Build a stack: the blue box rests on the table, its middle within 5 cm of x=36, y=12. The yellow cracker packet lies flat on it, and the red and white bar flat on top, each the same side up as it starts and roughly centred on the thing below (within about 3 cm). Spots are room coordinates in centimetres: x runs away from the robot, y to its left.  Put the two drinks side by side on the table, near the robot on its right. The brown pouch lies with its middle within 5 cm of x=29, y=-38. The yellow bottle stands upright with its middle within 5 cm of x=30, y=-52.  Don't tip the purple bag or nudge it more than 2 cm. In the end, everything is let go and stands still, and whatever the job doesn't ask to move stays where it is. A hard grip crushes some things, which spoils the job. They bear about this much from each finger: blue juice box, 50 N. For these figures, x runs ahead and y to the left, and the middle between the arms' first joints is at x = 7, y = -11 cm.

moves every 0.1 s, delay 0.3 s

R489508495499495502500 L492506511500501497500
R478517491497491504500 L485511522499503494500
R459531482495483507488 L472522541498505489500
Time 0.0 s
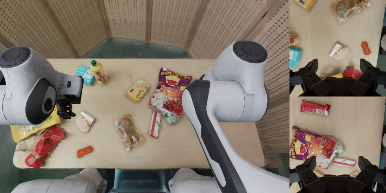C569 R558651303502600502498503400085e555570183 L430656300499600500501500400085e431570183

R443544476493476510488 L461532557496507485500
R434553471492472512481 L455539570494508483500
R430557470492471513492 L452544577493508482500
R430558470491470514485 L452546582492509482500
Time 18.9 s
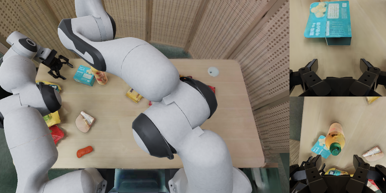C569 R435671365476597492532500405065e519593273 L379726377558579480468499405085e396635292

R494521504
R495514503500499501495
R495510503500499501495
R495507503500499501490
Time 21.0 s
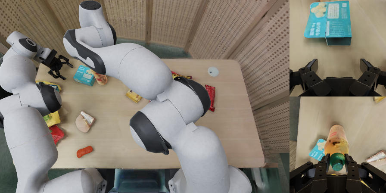C569 R434679366476597491533500406030e518597275 L379726377558579480468499405085e396635292

R502438500
R504452499
R505464497
R507474496500503499490
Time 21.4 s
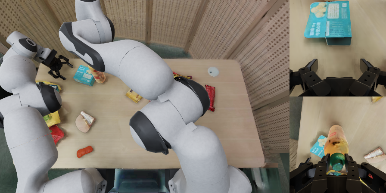C569 R432669367476597491535500406030e518597275 L379726377558579480468499405085e396635292

R507478495499503499490
R507479495499503499490
R507479496500503499490
R507479497
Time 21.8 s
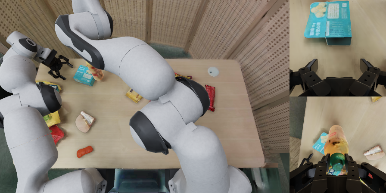C569 R432666367476597491535500406030e518597275 L379726377558579480468499405085e396635292

R506483497
R506489497
R504497497
R503504498
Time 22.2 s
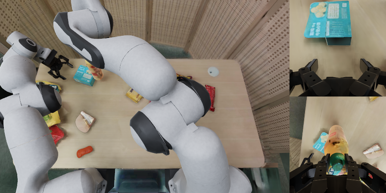C569 R433661366475596491533500406030e518595274 L379726377558579480468499405085e396635292

R501507498
R500506499
R499503501
R498500503
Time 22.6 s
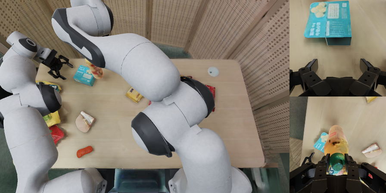C569 R434660365476597491533499406030e519594274 L379726377558579480468499405085e396635292

R498498503
R499498503
R499498502
hold
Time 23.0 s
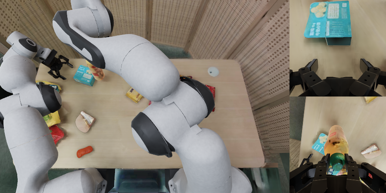C569 R434662365476597491533499406030e519594274 L379726377558579480468499405085e396635292

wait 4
R513500493500498500490
R526499486500497500490
R549498473499494500490
R569496461499492500490
R583495451499491501490
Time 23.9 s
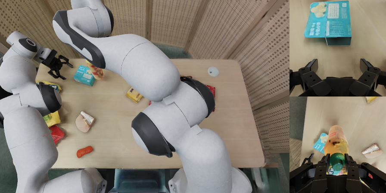C569 R435661365476597492533500406030e521591272 L378726377558579480468499405085e396635292

R589494443499490501490
R590494439499490502490
R587495437498491503490
R584495438499491504490
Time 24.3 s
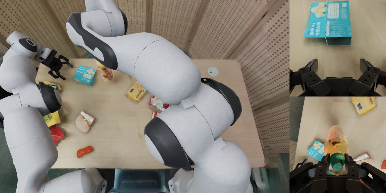C569 R455660358479597490541500409030e530580263 L378726377558579480468499405085e396635292

R583496441499491504490
R582497444499492505490
R582497446499492505490
R581498447499493505490
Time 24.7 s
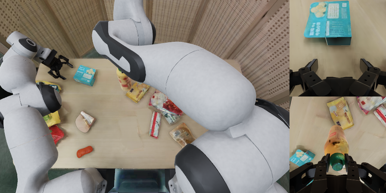C569 R481659343482598487550498414030e543567246 L378726377558579480468499405085e396635292

R580499446499493505490
R579500445499493505490
R579501445500492505490
R580501446500492504490
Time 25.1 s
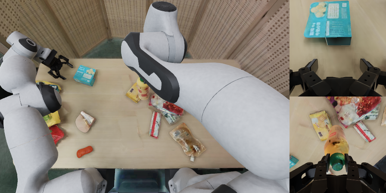C569 R506659330483597485557497418030e552562230 L378726377558579480468499405085e396635292

R581501447500492503490
R581500447500492503490
R580500448500492503490
R579500448500491503490
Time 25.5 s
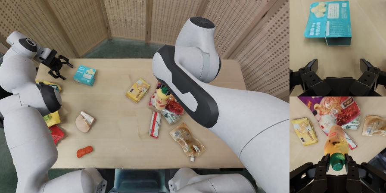C569 R530661316483597483563498422030e558562214 L378726377558579480468499405085e396635292

R578500449501491503490
R577500450501491504490
R577500450501492504490
R576500450501492504490
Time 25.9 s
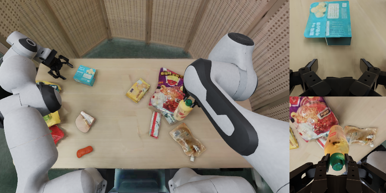C569 R556663302485597481569497427030e562564200 L378726377558579480468499405085e396635292

R576501451500492504490
R564505458500492504490
R553508464500493504490
R532516477500495504490
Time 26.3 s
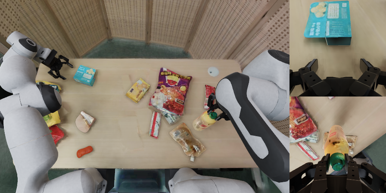C569 R584664287486597480575497433030e563567189 L378726377558579480468499405085e396635292

R516523486500497503490
R505528494501498503490
R501532498501498502490
R501528500500498502490
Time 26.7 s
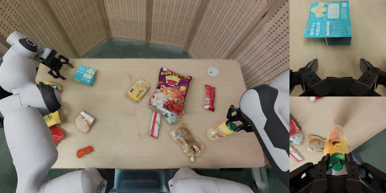C569 R595668279485597480577498436030e562569186 L378726377558579480468499405085e396635292

R503523500499498502490
R505519501499498502490
R506517502498499502490
R507514502
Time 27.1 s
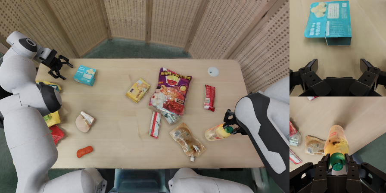C569 R594675279485597481577499436030e563569186 L378726377558579480468499405085e396635292

R506510501498499502490
R506507501498499502537
R506505502499499502537
R506505502499499502537
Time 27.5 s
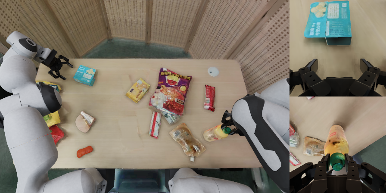C569 R594678279485597481577499436030e563568188 L378726377558579480468499405085e396635292

R506505502499499502529
R505505501498499502517
R503504501498499501505
R501504502
